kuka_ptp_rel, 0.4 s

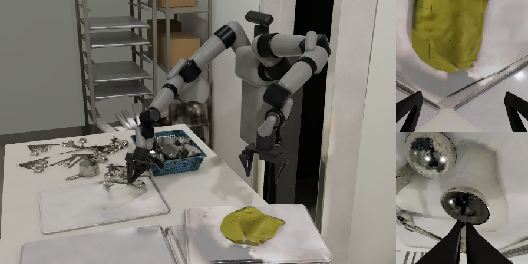R joints -55 -12 -71 -36 -85 -33 -33, 557 87 54, 43 7 -90, -21 98 -2, 5. L joints -53 101 -59 -86 -56 -62 -20, 249 554 228, 6 6 -100, -62 79 0, 89. Camera 873 1698 840, -32 -88 -34, -94 34 0

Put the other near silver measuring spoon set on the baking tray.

R: PTP_REL {A1 3.39, A2 -4.75, A3 5.25, A4 7.88, A5 -10.03, A6 -0.21, A7 4.32}
R: GRIP(0.0)
L: GRIP(90.0)
